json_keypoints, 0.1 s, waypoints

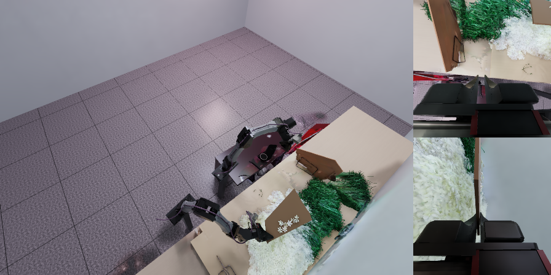R 524 39 147, 53 85 -6, 25 -8 96, 5. L 275 566 246, 81 -4 -58, -4 -100 1, 14. Camera 378 -354 1431, -41 40 -82, 70 72 0
{"right": {"points": [461.1, -62.9, 154.8, 521.2, 39.8, 135.2, 527.4, 37.7, 158.9]}, "left": {"points": [178.0, 570.4, 315.8, 274.8, 548.8, 246.1, 276.1, 582.8, 245.8]}}

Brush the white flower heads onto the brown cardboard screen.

{"right": {"points": [467.5, -66.4, 165.1, 524.7, 38.0, 147.4, 532.7, 34.8, 165.6]}, "left": {"points": [178.2, 570.1, 315.7, 274.5, 548.3, 245.5, 275.8, 582.1, 244.8]}}
